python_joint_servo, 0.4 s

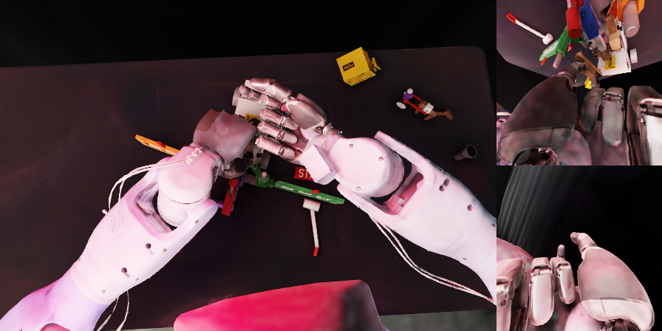R joints 46 -44 40 112 32 -32 -11, 487 -8 327, 47 76 45, -11 -45 88, 25, tips -51 -71 198, -47 -104 198, -28 -75 101, -8 -76 93, 11 -84 84. L joints 43 -30 38 104 -128 32 -20, 444 -3 143, 8 -25 -96, 97 -20 14, 20, tips -46 80 194, -45 109 193, -28 79 97, -7 80 91, 12 87 82. Camera 240 24 946, 20 -2 -98, -11 -99 0
right.servo_j([0.803, -0.773, 0.693, 1.949, 0.564, -0.558, -0.187])
right.gripper.move(0.025)
right.move_thumb(-0.051, -0.071, 0.198)
right.move_index(-0.047, -0.104, 0.198)
right.move_middle(-0.028, -0.075, 0.101)
right.move_ring(-0.008, -0.076, 0.093)
right.move_little(0.011, -0.084, 0.084)
left.servo_j([0.746, -0.532, 0.668, 1.819, -2.234, 0.557, -0.340])
left.gripper.move(0.020)
left.move_thumb(-0.046, 0.080, 0.194)
left.move_index(-0.045, 0.109, 0.193)
left.move_middle(-0.028, 0.079, 0.097)
left.move_ring(-0.007, 0.080, 0.091)
left.move_little(0.012, 0.087, 0.082)

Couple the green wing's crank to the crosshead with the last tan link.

right.gripper.move(0.028)
right.move_thumb(-0.051, -0.072, 0.198)
left.servo_j([0.804, -0.477, 0.626, 1.760, -2.238, 0.647, -0.343])
left.gripper.move(0.000)
left.move_middle(-0.028, 0.079, 0.096)
